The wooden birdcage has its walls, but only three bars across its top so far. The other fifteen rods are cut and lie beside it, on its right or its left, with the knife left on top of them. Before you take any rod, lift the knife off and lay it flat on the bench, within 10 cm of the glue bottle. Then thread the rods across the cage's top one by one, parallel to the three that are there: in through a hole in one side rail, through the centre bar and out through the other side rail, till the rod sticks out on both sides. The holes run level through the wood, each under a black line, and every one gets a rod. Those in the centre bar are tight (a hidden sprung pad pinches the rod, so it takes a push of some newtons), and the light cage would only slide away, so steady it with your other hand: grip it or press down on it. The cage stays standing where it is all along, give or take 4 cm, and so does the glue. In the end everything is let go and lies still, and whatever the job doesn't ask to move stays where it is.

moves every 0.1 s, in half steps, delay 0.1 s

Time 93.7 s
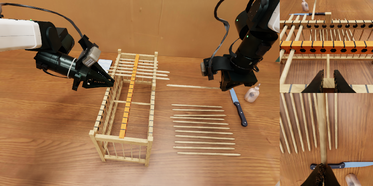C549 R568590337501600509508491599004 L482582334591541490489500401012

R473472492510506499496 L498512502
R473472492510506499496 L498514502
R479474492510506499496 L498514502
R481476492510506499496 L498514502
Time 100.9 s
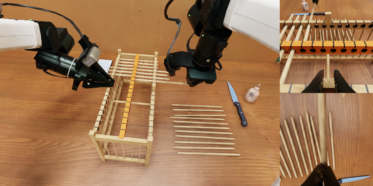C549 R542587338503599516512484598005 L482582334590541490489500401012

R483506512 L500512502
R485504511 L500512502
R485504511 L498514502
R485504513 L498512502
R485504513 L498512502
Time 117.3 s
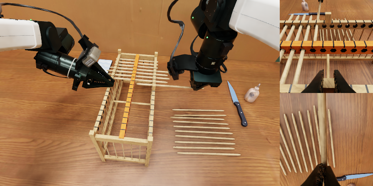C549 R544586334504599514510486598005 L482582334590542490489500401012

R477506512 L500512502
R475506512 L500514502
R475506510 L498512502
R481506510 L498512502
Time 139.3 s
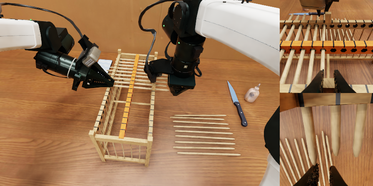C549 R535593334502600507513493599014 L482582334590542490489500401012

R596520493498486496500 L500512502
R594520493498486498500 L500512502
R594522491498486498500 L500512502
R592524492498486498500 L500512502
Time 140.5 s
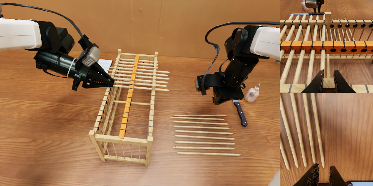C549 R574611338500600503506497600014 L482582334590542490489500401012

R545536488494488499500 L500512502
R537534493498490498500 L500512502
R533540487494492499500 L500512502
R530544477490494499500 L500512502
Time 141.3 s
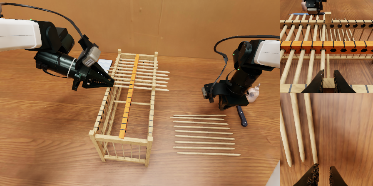C549 R580620340500600504502496600014 L482582334590542490489500401012

R516528474492496499500 L500512502
R514528473492496499500 L500512502
R514528473492498499500 L500512502
R516522474492498499500 L500512502
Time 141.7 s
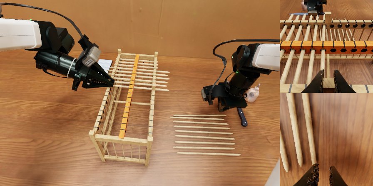C549 R580623340500600504501496600014 L482582334590542490489500401012

R516516474492498499500 L500512502
R514512477492498499500 L500512502
R516510476494498499500 L500512502
R516510476494498499500 L500512502
R514508475492498499500 L500512502
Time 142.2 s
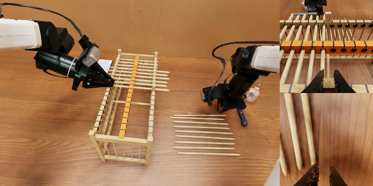C549 R580624339500600503501497600014 L482582334590542490489500401012

R512504481494498499500 L500512502
R509502489 L500512502
R505502491 L500512502
R503500494 L500514502
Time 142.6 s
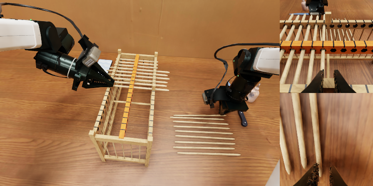C549 R581625338499600502500498600014 L482582334590542490489500401012

R504500496 L500512502
R502498496 L500512502
L500512502
L500514502
L500512502
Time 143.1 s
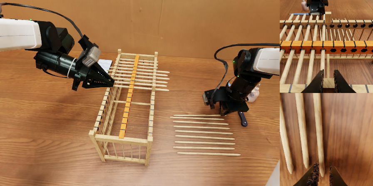C549 R582625337500600501500499600014 L482582334590542490489500401012

L500512502
R500502496498500500500 L500514502
R497504490496500500500 L500512502
R497510490494500503500 L500512502
R497512492 L500512502
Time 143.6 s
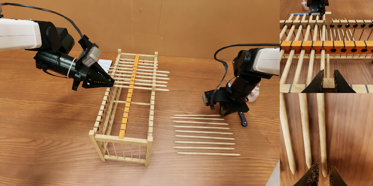C549 R581625336500600499500501600014 L482582334590542490489500401012

R498516496496500502500 L500514502
R497522494494500503500 L500512502
R498522496494500503500 L500512502
R500516498 L500512502
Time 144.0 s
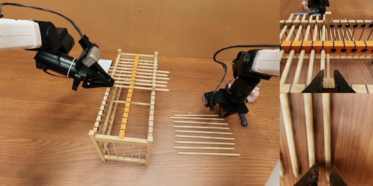C549 R581627335499600498500502600014 L482582334590542490489500401012

R500512500 L500512502
R500512500 L500512502
R500512500 L500514502
R500512500 L500512502
R500510500 L500512502
R500510498 L500514502
R500504500 L500512502
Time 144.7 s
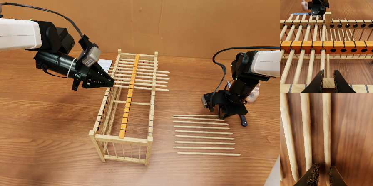C549 R581628335499600497500503600014 L482582334590542490489500401012

L500514502
L500512502
L500512502
L500512502
L500512502
R500502500500500500486 L500512502
R500502500500500500486 L500512502
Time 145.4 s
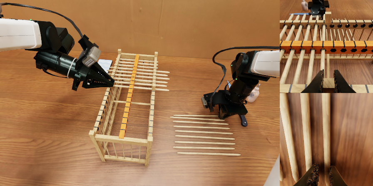C549 R581628335499600497500503600005 L482582334590542490489500401012

L500512502
L500512502
L500512502
R503480506506500497496 L500514502
R503460514512500497496 L500512502
R506438520518500494496 L500512502
R506414526525500492496 L500512502
R499388510522504494496 L500512502
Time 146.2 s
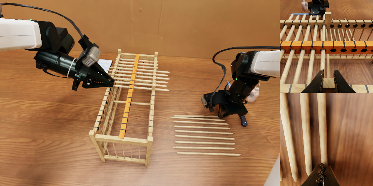C549 R581626336499600498500502600004 L482582334590542490489500401012

R487370491518506496496 L500514502
R478358474512508497496 L500514502
R471350470512512497496 L500512502
R469344473512514497496 L500512502
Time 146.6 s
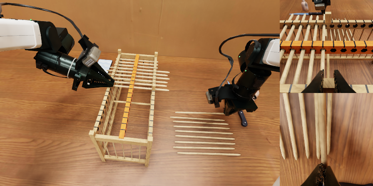C549 R579611328498600494503506600004 L482582334590542490489500401012

R466342477514514497496 L500514502
R459366488518512496496 L500514502
R452390498522510496496 L500512502
R444422507524508498496 L498512502
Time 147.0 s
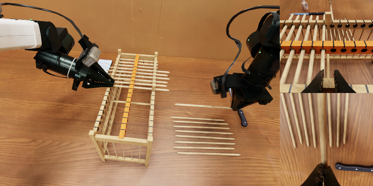C549 R573594323498600493507507600004 L482582334590542490489500401012

R447440513524508498496 L500512502
R453452512522508498496 L500512502
R467458509518506498496 L498512502
R470464507518506500496 L500512502
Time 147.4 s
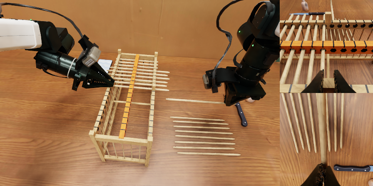C549 R567591323499600497508503600004 L482582334590542490489500401012

R472466507518506500496 L500512502
R470466505516504501496 L498512502
R474466502516504501496 L500512502
R476466502516504501496 L500512502
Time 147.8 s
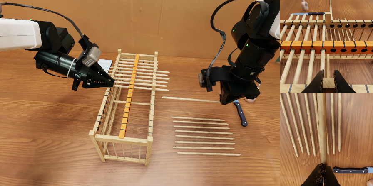C549 R564591324500600498510502600004 L482582334590542490489500401012

R474466502516506501496 L500512502
R472466503516506501496 L498512502
R476466502514504501496 L500512502
R484466501514504501496 L500512502
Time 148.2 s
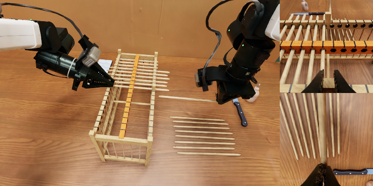C549 R562591324500600499511501599004 L482582334590542490489500401012

R488466501514502501496 L500512502
R488466501514502501496 L500512502
R490466501514502501496 L500512502
R490466501514502501496 L500512502
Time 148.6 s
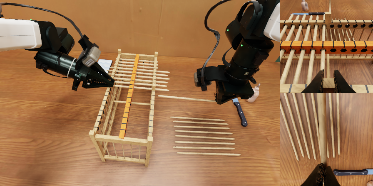C549 R561590324500600500512500599004 L482582334590542490489500401012

R490472501512502499496 L498512502
R492484501508500499496 L500512502
R496496500 L500512502
L498512502
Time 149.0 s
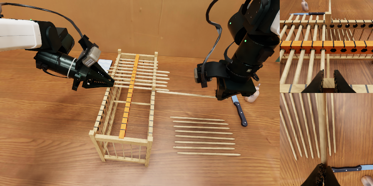C549 R560586325500600506512494599004 L482582334590542490489500401012

L500514502
L500514502
L500512502
L498512502
R502500500500498496496 L498514502
R496500500 L500512502
R488500501500494496496 L500512502
R482500502 L500512502
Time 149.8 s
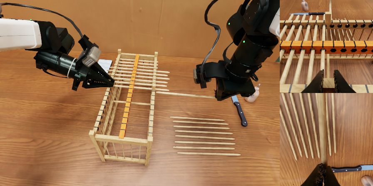C549 R559586325501600506511494599004 L482582334590542490489500401012

R480500502500500498496 L500514502
R474502502 L498512502
R464504505 L498512502
R456506506500502502496 L500514502
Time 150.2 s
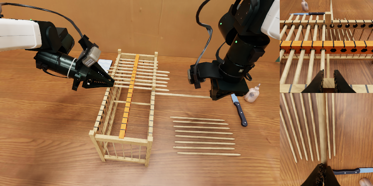C549 R555586325502600506510494599004 L482582334590542490489500401012

R452506506 L500512502
R452508506 L500512502
R454508506 L500512502
R467508507 L500512502
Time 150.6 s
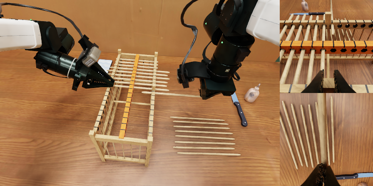C549 R548586325502600508510492599004 L482582334590542490489500401012

R471508509 L498512502
R471508511494498503496 L500512502
R469508511494498503496 L500512502
R475506512 L498512502
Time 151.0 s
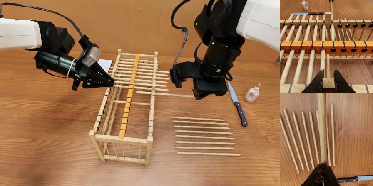C549 R544587326502600508510492599004 L482582334590542490489500401012

R479504512 L498512502
R479504510 L500512502
R477504510 L500512502
R477504510 L500512502
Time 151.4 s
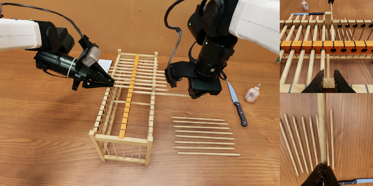C549 R541587326502600508510492599004 L482582334590542490489500401012

R481504510 L498514502
R487504507 L498512502
R489504509 L500512502
R489506509 L500512502
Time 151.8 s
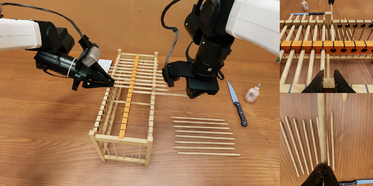C549 R540587326502600508510492599004 L482582334590542490489500401012

R489504509 L498512502
R489506509 L498512502
R489506507 L500512502
R492506505 L500512502
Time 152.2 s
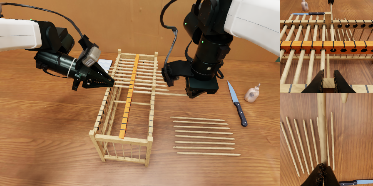C549 R540587327502600506510493599004 L482582334590542490489500401012

R494506503 L498512502
R494504503 L500512502
R496504500 L500512502
R496502500 L500512502
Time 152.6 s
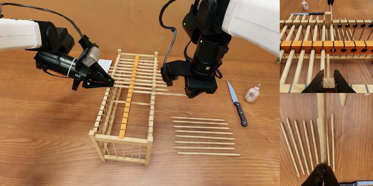C549 R539587327502600505510495599004 L482582334590542490489500401012

R496502500 L500514502
L498512502
L500512502
L500512502
L498512502
R494500501 L500512502
R486500501500500502496 L500512502
R470502501 L500512502
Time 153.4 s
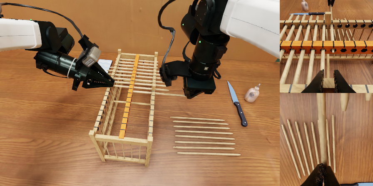C549 R538588327501600505510495599005 L482582334590542490489500401012

R460502502500498504496 L498512502
R452500504 L500512502
R452500502 L500512502
R450500503 L500512502
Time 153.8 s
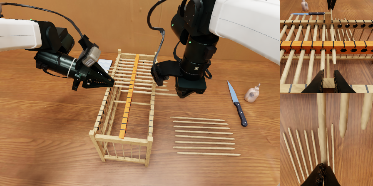C549 R531588328500600506509494599005 L482582334590542490489500401012

R448498503 L498512502
R448498503 L498512502
R448500505 L500512502
R448500505 L500512502
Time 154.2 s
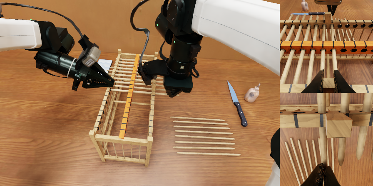C549 R524588328501600505509495599005 L482582334590542490489500401012

R448500505 L498512502
R452500504 L498512502
R462500503 L500512502
R476500504 L500512502
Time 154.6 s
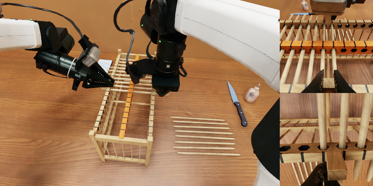C549 R518588329501600505510495599005 L482582334590542490489500401012

R480500504 L500512502
R498500500500498504514 L500512502
R516498499500498502510 L498512502
R544500496500498502506 L500512502
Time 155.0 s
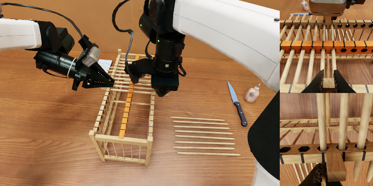C549 R518588329502600505511495599015 L482582334590542490489500401012

R574500491 L500512502
R595496485500496498500 L500512502
R581482489504496496500 L500514502
R578488495508494495500 L500512502
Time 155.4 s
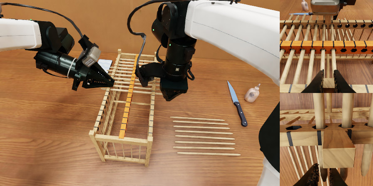C549 R526590328500600502512498599014 L482582334590542490489500401012

R584506498506492495500 L498512502
R598520493501492494500 L500512502
R584512492501492494500 L500514502
R579510491502492496500 L500512502
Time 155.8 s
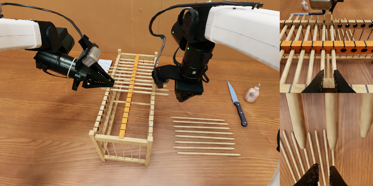C549 R538596330500600502512498599014 L482582334590542490489500401012

R582512493504490496500 L500512502
R590520492502490496500 L500512502
R575512489500492496500 L500512502
R573514489500490496500 L500512502
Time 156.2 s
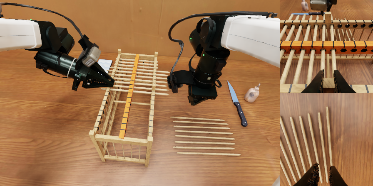C549 R549600331500600502512498599014 L482582334590542490489500401012

R579522491500490498500 L500512502
R585532488498490498500 L500512502
R575526485496492496500 L500512502
R569532486494490497500 L498512502
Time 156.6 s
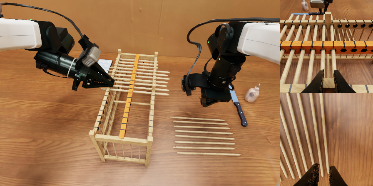C549 R559604332500600505512495599014 L482582334590542490489500401012

R575540487494490497500 L500514502
R583548486492490497500 L500512502
R573540481492492497500 L500512502
R556544481492492499500 L500512502
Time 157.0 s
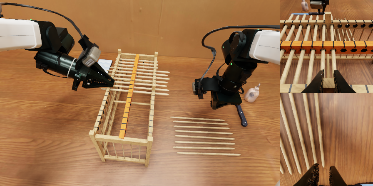C549 R570610333500600504511496599014 L482582334590542490489500401012

R547546482494492499500 L500512502
R540550480492492499500 L500514502
R538546476492494499500 L498512502
R534538477492494499500 L500512502
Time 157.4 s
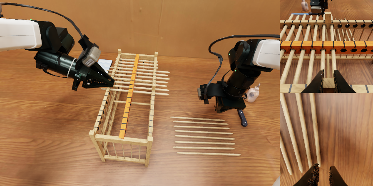C549 R574617334500600504508496600014 L482582334590542490489500401012

R528526477494496499500 L500512502
R522524476494496499500 L500512502
R516522476494496499500 L500512502
R514524477492496499500 L500512502
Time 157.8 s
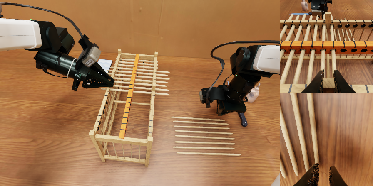C549 R576620334500600504507496600014 L482582334590542490489500401012

R514526477492498499500 L500512502
R514526477494498499500 L498512502
R514522475494498499500 L500512502
R514516475494498499500 L500512502
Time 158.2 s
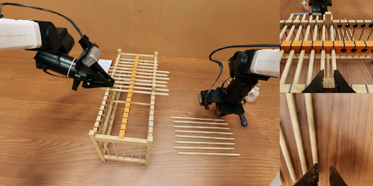C549 R576623334500600504507496600014 L482582334590542490489500401012

R514510477494498499500 L500512502
R514508477494498499500 L498512502
R514508477494498499500 L500514502
R514508477494498499500 L500512502
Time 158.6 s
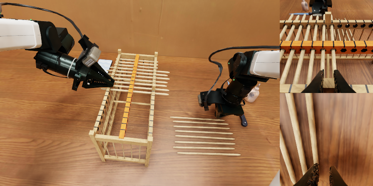C549 R577624333500600503507497600014 L482582334590542490489500401012

R512504483 L500512502
R509500491 L500512502
R505498493 L498512502
R504498496 L500512502
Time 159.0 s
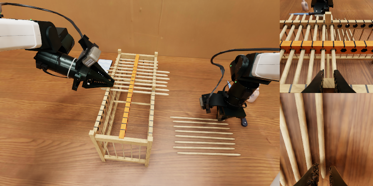C549 R577625332500600502506498600014 L482582334590542490489500401012

R504498498 L500512502
R504496500 L500512502
R504496500 L500512502
R502496502 L498512502
R502496502 L500512502
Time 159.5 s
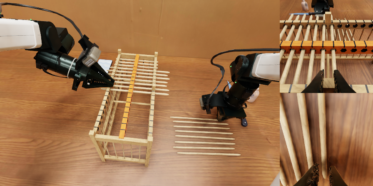C549 R578625331500600501506499600014 L482582334590542490489500401012

R500496502 L500512502
R500496502 L498512502
R500496502 L498512502
R500496502 L500512502
R500502502 L500512502
R500508502498500500500 L498512502
R500510500 L500512502
R500516500 L500514502
R500522500496500502500 L498512502
R498522496 L500512502
R498522496 L500512502
R500518498 L500512502
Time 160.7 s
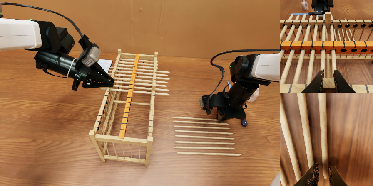C549 R578626331500600501506499600014 L482582334590542490489500401012

R500518498 L500512502
R500518498 L498514502
R500518498 L500512502
R498512498 L500512502
R500506500 L500514502
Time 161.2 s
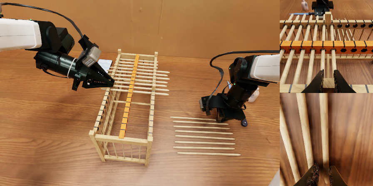C549 R578628331500600499506501600014 L482582334590542490489500401012

L498512502
L500512502
L500512502
L498512502
L500512502
L500512502
R498500500500500500486 L500512502
R498500500500500500486 L500512502
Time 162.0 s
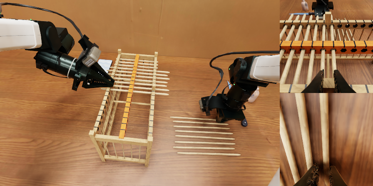C549 R578628331500600500506500600004 L482582334590542490489500401012

R498500498 L500512502
L500512502
L500512502
R501480506506500497496 L500512502
R503458514514500497496 L500512502
R506436520520500494496 L500514502
R506414526526500494496 L500512502
R501394506520500494496 L500512502
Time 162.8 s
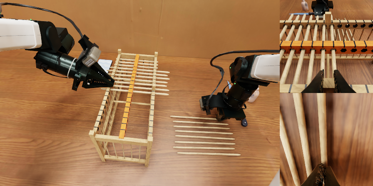C549 R578624332501600504506496600005 L482582334590542490489500401012

R493386485510502497496 L500512502
R487374467502502500496 L500512502
R487360469504504500496 L498512502
R487352469506506499496 L500512502
